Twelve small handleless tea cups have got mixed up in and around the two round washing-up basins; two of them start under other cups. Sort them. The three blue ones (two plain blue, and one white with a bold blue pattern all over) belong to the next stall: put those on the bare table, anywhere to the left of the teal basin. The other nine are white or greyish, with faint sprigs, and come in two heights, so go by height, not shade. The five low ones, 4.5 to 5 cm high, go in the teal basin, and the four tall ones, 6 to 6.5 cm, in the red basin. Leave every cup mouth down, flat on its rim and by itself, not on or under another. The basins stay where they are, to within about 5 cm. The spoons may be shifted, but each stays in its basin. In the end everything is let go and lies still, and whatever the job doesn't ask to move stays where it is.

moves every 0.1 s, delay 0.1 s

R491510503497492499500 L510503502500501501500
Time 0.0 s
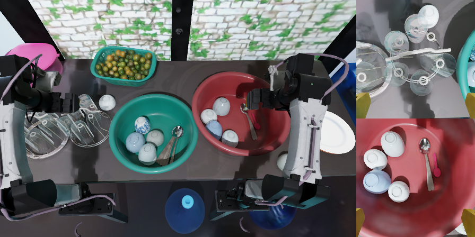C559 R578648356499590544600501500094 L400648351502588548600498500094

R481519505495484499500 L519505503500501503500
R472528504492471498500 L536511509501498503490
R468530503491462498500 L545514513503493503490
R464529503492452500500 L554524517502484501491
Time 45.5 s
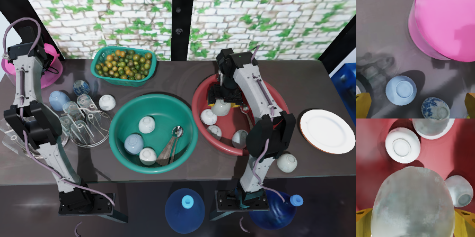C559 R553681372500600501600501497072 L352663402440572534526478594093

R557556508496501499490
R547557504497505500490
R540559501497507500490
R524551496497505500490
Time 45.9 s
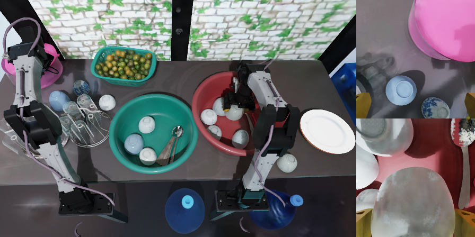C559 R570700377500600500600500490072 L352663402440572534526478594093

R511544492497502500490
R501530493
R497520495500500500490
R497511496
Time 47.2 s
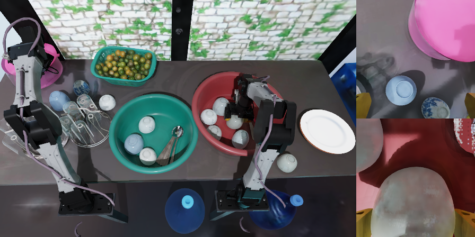C559 R573715375500600498599500489072 L352663402440572534526478594093

R500496501
R500496501
R500496501
R500497501
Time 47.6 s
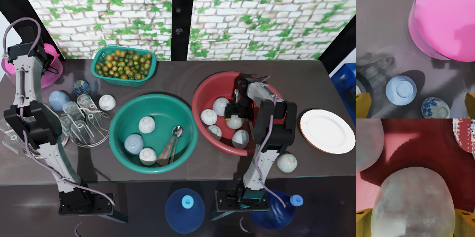C559 R573714375500600499599500488072 L352663402440572534526478594093

hold
hold
hold
R499502499500500500514
R499505497
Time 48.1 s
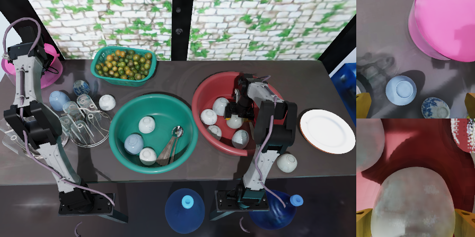C559 R573714375500600499599500488073 L352663402440572534526478594093

R499504497499500500513
R499504496
R499504497
R499504497
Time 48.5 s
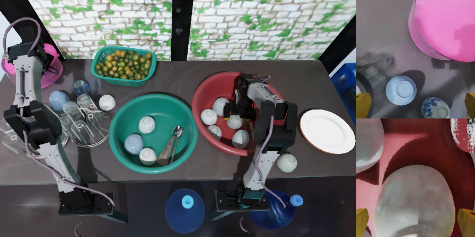C559 R573714375500600500599500488086 L352663402440572534526478594093

R499504497
R499504497
R499504497
R499485502501500500500
R499467507504500500500
R494448508506500500500
R489434512509500501500
R475435500505511504500
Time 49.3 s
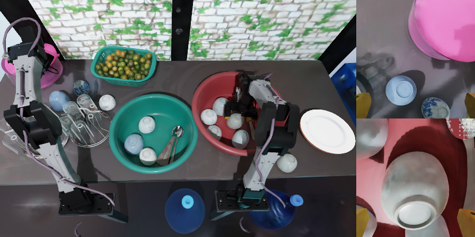C559 R571703373500600498599500488086 L352663402440572534526478594093

R464441490501523507500
R456455483497538509500
R452464482495550510500
R449485477492551509500
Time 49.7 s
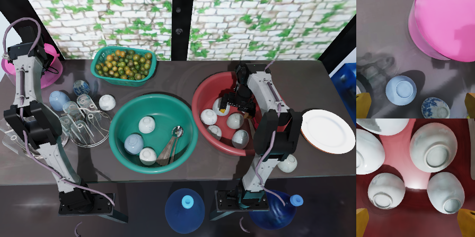C559 R560688366494600493592503461086 L352663402440572534526478594093

R447501474489549508500
R457522476490531506500
R469537484492516504500
R487538493494508502500
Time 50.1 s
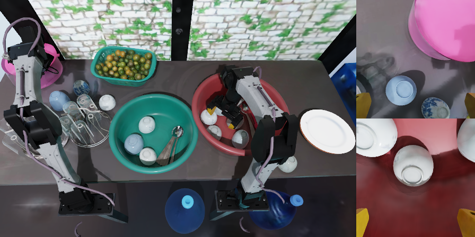C559 R546693358486598489574503432086 L352663402440572534526478594093

R499533497495505500500
R502522500496503499500
R501515500496502499500
R500509501497501500500
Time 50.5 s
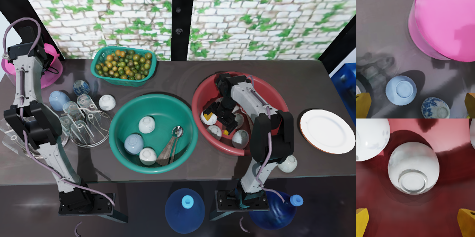C559 R545699357485598486572501430086 L352663402440572534526478594093

R500508502
R500508502
R500507502
R500505501
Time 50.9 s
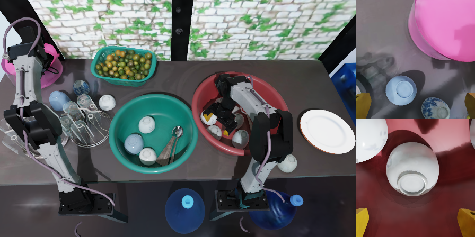C559 R545701357486598485571500430086 L352663402440572534526478594093

R500502501
hold
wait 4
R501513500
R501526500499500499500
